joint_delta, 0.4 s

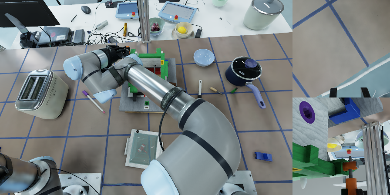R joints 130 -45 63 -136 -147 238, 692 92 273, 73 -48 -49, 55 84 0, 11. L joints 30 -74 -103 -93 90 152, -73 758 337, -1 0 -100, -50 -86 0, 28. Camera 182 -28 795, 41 4 -91, -2 -100 -6

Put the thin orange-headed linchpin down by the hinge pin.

R500503504494500500489 L500500500500500500499
